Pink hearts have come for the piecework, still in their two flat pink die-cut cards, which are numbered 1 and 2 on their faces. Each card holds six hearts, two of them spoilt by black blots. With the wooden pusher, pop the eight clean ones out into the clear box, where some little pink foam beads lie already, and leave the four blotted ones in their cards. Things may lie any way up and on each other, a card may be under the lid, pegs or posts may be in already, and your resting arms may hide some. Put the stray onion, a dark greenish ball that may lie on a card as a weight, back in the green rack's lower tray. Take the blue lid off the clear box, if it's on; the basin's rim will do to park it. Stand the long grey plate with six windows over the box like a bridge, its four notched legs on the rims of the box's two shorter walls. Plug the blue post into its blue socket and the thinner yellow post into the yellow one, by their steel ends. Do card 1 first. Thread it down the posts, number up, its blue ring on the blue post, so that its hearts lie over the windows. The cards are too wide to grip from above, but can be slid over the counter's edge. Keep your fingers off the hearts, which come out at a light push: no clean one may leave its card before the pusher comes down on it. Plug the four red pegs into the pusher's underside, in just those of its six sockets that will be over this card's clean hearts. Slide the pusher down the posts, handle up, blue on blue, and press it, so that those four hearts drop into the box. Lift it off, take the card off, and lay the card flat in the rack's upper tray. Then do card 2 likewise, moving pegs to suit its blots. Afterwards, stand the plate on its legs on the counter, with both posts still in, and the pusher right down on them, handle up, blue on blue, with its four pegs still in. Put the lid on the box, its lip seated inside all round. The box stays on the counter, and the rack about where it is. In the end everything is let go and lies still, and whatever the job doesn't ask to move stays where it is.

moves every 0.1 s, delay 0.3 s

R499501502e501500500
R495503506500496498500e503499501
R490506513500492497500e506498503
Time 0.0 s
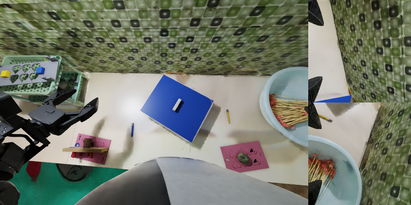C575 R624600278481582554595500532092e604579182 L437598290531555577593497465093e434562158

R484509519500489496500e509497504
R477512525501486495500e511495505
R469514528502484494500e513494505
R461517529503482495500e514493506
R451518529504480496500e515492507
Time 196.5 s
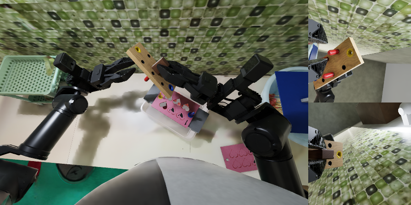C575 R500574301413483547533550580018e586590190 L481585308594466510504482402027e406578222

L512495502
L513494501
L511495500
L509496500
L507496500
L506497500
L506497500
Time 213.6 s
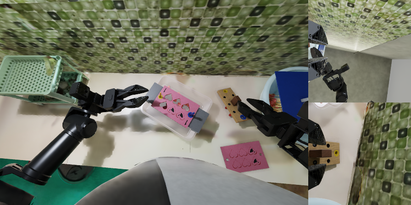C575 R590627287485565575598499520036e613552161 L492595285596471506502484401023e405577209

L511490495508508516500
L511491494508508516500
L511493495508507517500
L511496494508508517500
L511498495508508517500
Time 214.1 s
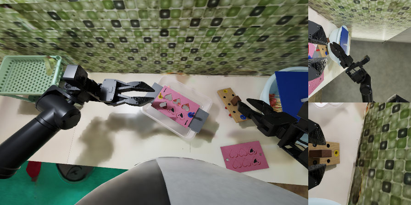C575 R590627287485565575598499520036e613552161 L498591283599505491491495401023e393564218

L512501495507508516500
L512503494507508516500
L512506494508508516509
L512508495508508516509
L512511495507508516516
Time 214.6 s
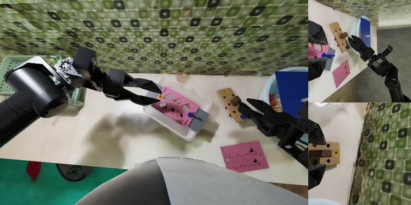C575 R590627287485565575598499520036e613552161 L503593280591537480478502402023e389557228

L513513494507508516512
L514516494507508515517
L514518493507508515512
L514521493507508516516
L514522492507509516512
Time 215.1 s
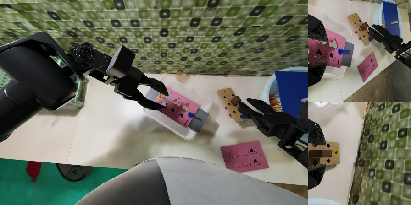C575 R590627287485565575598499520036e613552161 L508601279572565476465505407042e395560241

L510513493503506509508
L508512493503505507512
L506516497504505510510
L508515494503506510507
L505509497502503506500
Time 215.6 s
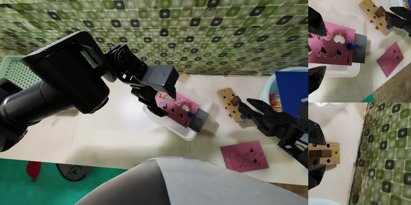C575 R590627287485565575598499520036e613552161 L512610277552582477454504411060e405564256

L503508498502502505510
L502509499503502506509
L503508498502503505507
L503507498501502504500
L502506500502501504500
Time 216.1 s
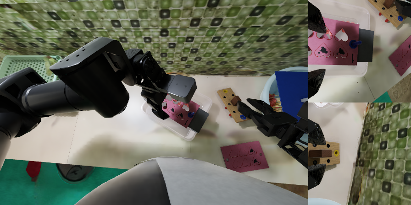C575 R590627287485565575598499520036e613552161 L515616275540589478449502414073e413564264

L502506499502502504500
L502506499501502503500
L501506500501501503500
L500504501501501503500
hold
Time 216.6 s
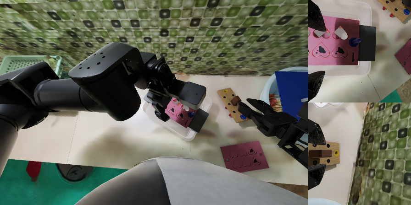C575 R590627287485565575598499520036e613552161 L516618274534592479446500416075e418564268

hold
hold
hold
hold
hold
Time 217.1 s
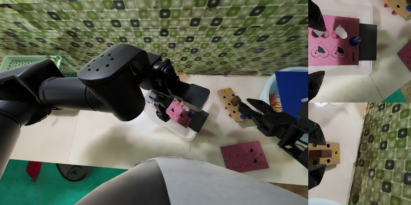C575 R590627287485565575598499520036e613552161 L516619275531593479445500417075e420564270

L508506495
L514510491
L515511489500500500500
L509507493
L505508495
L504509497
L504509496
L504508497
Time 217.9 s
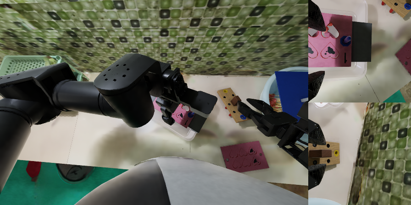C575 R590627287485565575598499520036e613552161 L522624272531593480445500416075e425566271

L503507498
L503505498
L503505498
L503505498
L502505498
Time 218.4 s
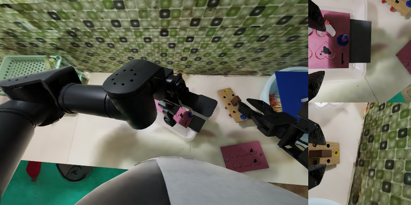C575 R590627287485565575598499520036e613552161 L523627271531593480445500416075e426568270

L502503498500500499460
L501502499500499499460
L500500500500499500460
L500500500500500500460
L500500500500500500460
